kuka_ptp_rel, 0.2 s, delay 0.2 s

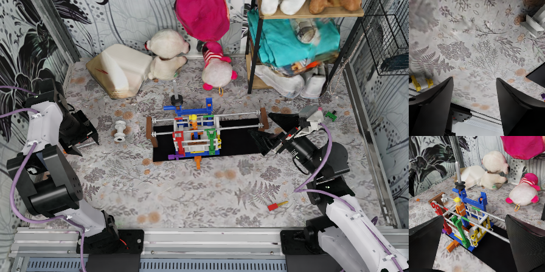R joints 16 43 19 35 -26 16, 264 -143 274, 73 66 18, 69 -71 -17, 83. L joints 20 94 74 -62 2 -18, 277 397 124, 16 5 -99, 62 -78 6, 57. Camera -157 -10 963, 49 3 -87, 1 -100 -3

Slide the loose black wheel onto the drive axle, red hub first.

R: PTP_REL {A1 -9.34, A2 -3.03, A3 -1.59, A4 3.30, A5 -7.63, A6 2.90}
R: GRIP(90.2)
L: PTP_REL {A1 6.36, A2 -1.68, A3 -7.54, A4 9.43, A5 0.28, A6 14.51}
L: GRIP(70.1)
